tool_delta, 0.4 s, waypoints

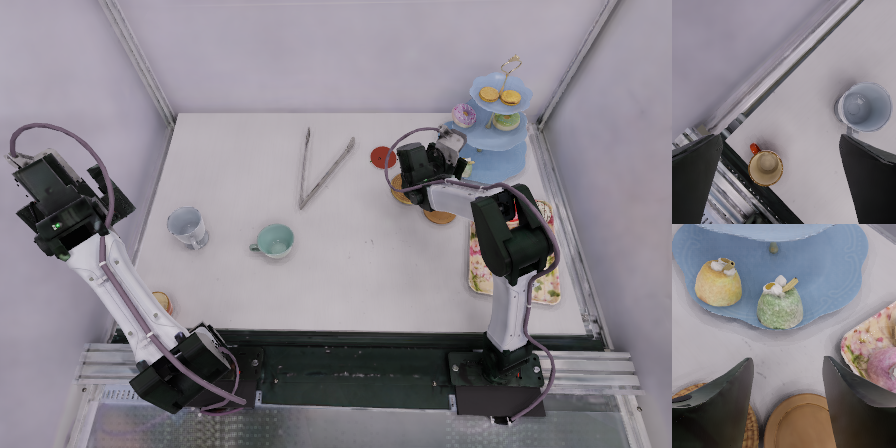R 276 844 644, 68 31 67, 72 -9 -69, 48. L -474 639 388, -56 63 55, 70 1 71, 86. Camera 941, -2 86 50, 100 2 0

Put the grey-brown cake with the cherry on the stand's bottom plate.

R501653465554479487499 L500500500500500500501
